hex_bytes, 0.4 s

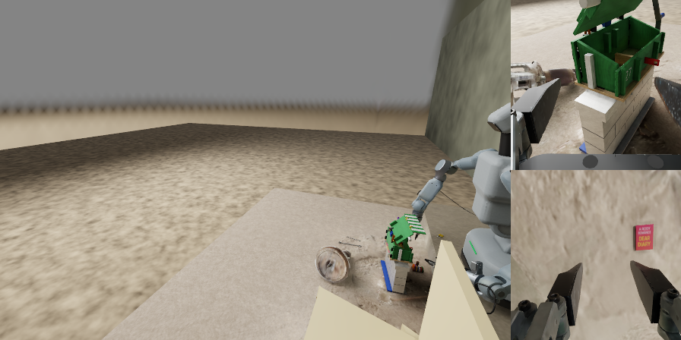R 1305 1143 1893, -2 100 -1, -65 -1 76, 44. L 983 878 1239, -29 16 94, 96 6 29, 79. Camera 1219, 0 28 96, 100 0 0

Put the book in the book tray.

7D59338058267E07598F780080080080080080036F
